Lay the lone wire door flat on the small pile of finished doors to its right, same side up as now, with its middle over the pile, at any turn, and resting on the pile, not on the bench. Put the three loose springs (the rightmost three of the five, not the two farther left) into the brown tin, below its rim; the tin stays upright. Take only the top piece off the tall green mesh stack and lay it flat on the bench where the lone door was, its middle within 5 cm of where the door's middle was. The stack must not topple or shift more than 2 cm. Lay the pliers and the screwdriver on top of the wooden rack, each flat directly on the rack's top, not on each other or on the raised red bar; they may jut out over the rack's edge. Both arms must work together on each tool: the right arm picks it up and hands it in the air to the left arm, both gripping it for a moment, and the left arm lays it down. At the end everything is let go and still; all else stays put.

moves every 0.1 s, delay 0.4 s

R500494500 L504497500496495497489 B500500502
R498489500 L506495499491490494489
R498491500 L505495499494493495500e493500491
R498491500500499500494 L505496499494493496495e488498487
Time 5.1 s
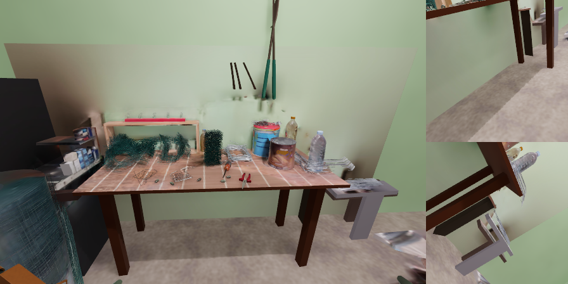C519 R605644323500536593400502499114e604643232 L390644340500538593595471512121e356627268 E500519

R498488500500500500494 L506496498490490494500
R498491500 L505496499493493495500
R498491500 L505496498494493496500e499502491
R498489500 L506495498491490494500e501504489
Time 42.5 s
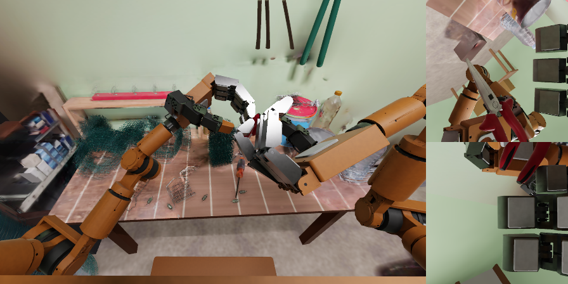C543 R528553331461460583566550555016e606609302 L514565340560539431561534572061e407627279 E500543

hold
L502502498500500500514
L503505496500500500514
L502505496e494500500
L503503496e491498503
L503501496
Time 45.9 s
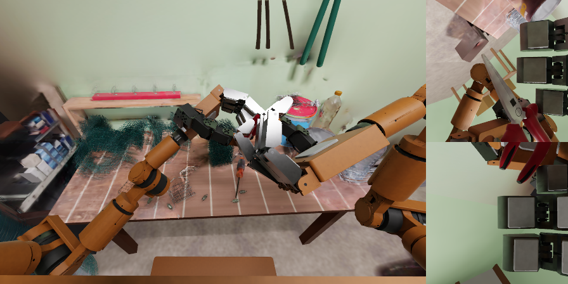C543 R528554330461460583566550555016e606609302 L519570334561538430560535572040e404628276 E500543

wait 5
R500499500500500500533 Le497498504
R500499500500501500533 Le497498504
R500500500500501500507 L500498500
hold
hold
hold
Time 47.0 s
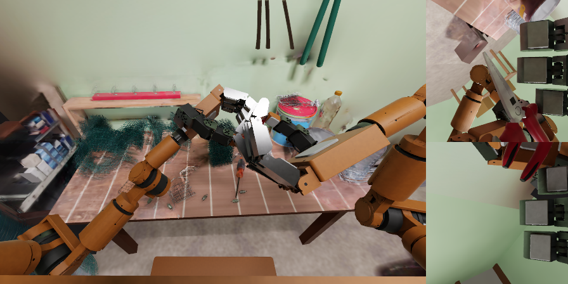C543 R528553331461460583566550555045e606609302 L520570334561539431560535572040e404628277 E500543

hold
R501500499500500500511
R502500497500500500511
R503501495500500500505
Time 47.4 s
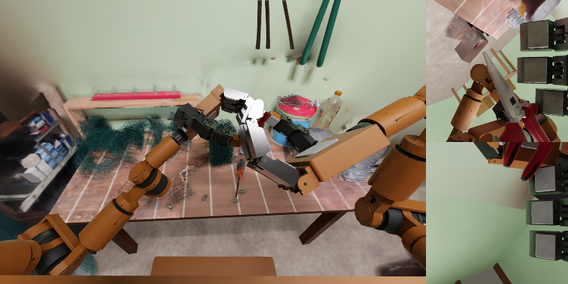C543 R528553330461459583566550555047e606609302 L520570334561539431560535572040e403628277 E500543

R504502494500500500505
R504502494
R503502495
R503502496
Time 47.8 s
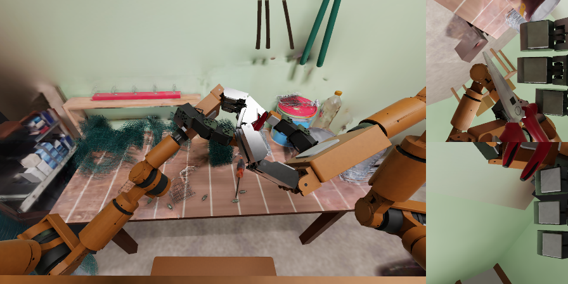C543 R528553330462459583567550555059e606609301 L520570334561539430560535572040e403628277 E500543

R503501496500500500478
R503500496500500500478e496501499
R503500496e496501499
R502500496
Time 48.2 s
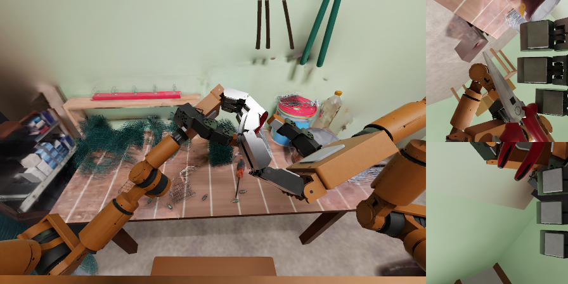C543 R529554328462459583567550555061e607610300 L520570334561539431560535572040e403628277 E500543

R502501497
R502501497
R502500497
R501500497
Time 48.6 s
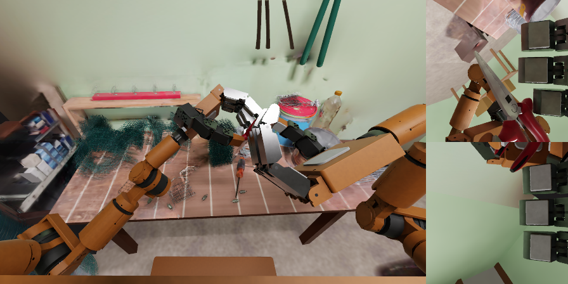C543 R531554326462459583567551555038e607611300 L520570334561539431560535572041e403628277 E500543

R501500498
R502500498
R502500498
R501500498
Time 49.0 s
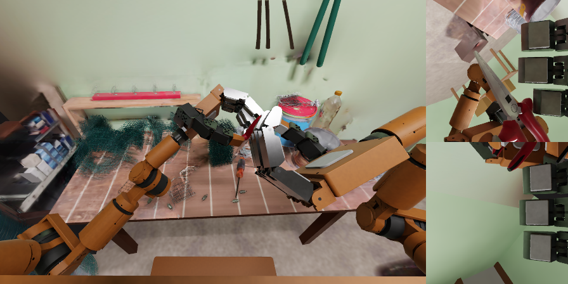C543 R531554325462459583566551555038e607611299 L520570334561539431560535572041e403628277 E500543

R501500498
R501501498
R502501498
R502500498
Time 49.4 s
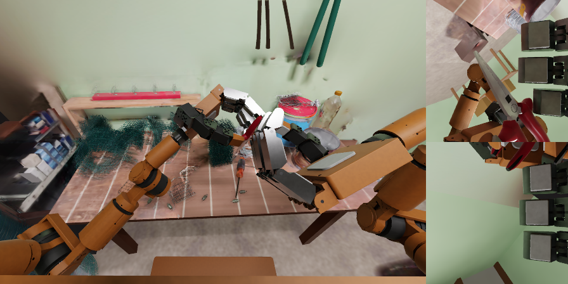C543 R532554324462459583566551555038e607612299 L520570334561539431560535572041e403628277 E500543

R501500498
R501500498
hold
hold
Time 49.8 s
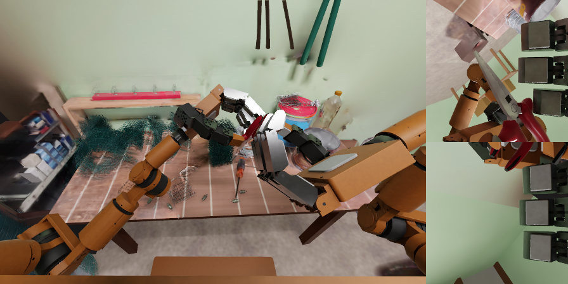C543 R532554323462459583566551555038e608612298 L520570334561539431560535572041e403628277 E500543

hold
hold
R508490498e506492506
R525469492e518475517
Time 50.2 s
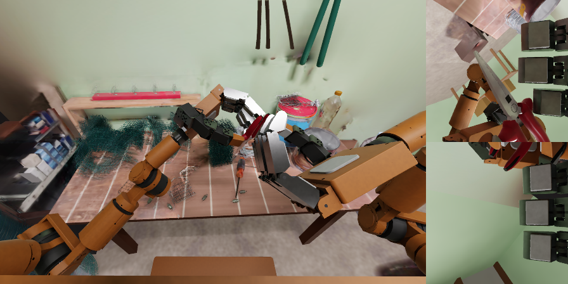C543 R533554323462459583566551555038e609611299 L520570334561539431560535572041e403628277 E500543

R538454485e526462524
R531462484e521468518
R513483492e509486507
R503496498
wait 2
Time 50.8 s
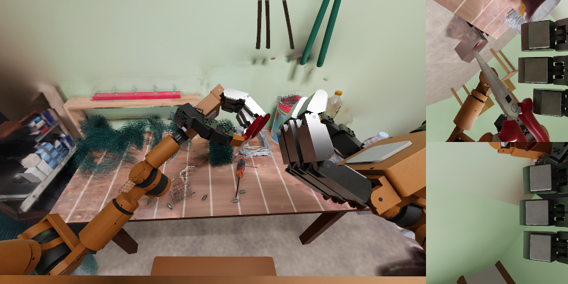C543 R544542319462460583567551555038e615603304 L520570334561539431560535572041e403628277 E500543

hold
L499503513502495503500e497497505
L494512547509481510500e498495509
L480518585517466518500e501493512
L459513607519457521500e501491515
L441502606519456521500e500490516
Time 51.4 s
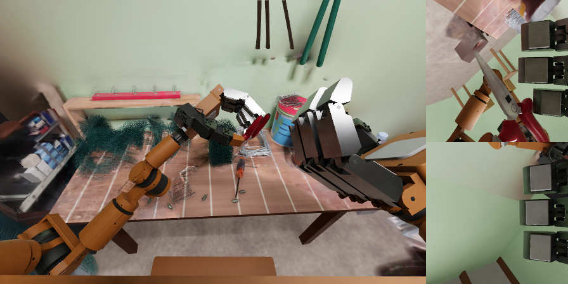C543 R546539317462459583566551555038e617600306 L520570335561539431559535573041e403628278 E500543

L437494585518461519500e501491513
L456491549511475511500e500495508
L482496518504491505500e500498503
L497499503
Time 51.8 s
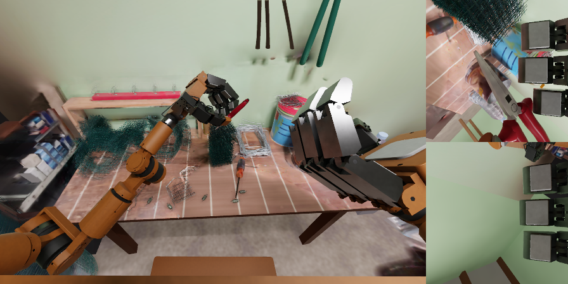C543 R546539317462459583566551555038e617600306 L507576371570569480505523597041e403625282 E500543

hold
hold
hold
L499506509502496504500e501497503
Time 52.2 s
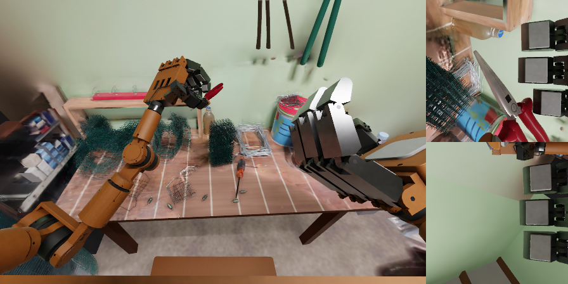C543 R546539317462459583566551555038e617600306 L491574390560579511473508596040e403623286 E500543

L495520532505488517500e503488514
L485530556509478533500e506477527
L473524565513473540500e507469533
L463510561515472541500e507466532
L462495547515476537500e506469526
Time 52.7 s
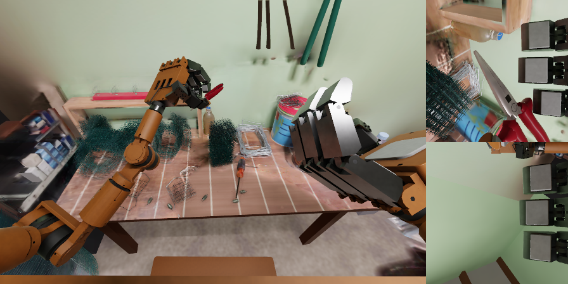C543 R546539317462459583566551555038e617600306 L491577394554583515468504595041e404621288 E500543

L475489526510485523500e504479516
L491493509504494508500e502491506
L499498502
hold
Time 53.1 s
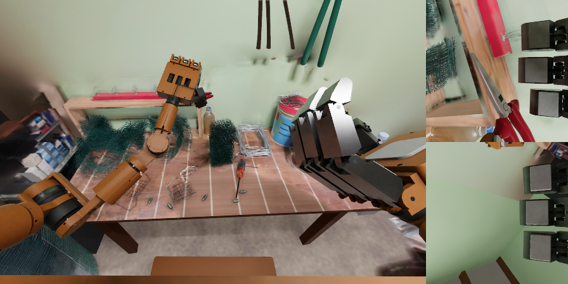C543 R546539317462459583566551555038e617600306 L478586420489591541444460573040e406610299 E500543

hold
hold
hold
L500499494499501499500
